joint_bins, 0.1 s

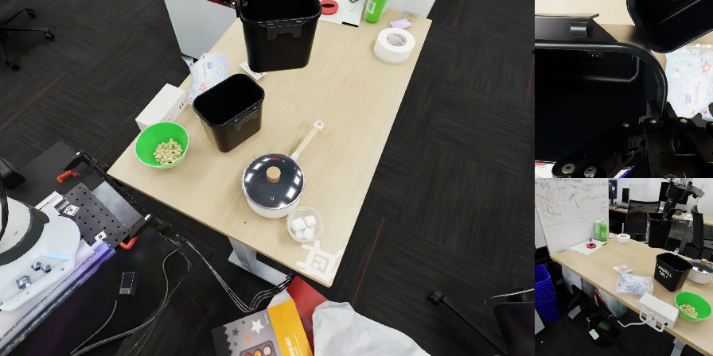R joints -10 16 4 -101 6 125 -58, 670 -54 356, 17 7 -98, -74 67 -8, 8. Camera 210 -522 781, 34 29 -89, 64 -77 -1

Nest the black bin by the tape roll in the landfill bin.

126 119 129 115 131 130 115 0
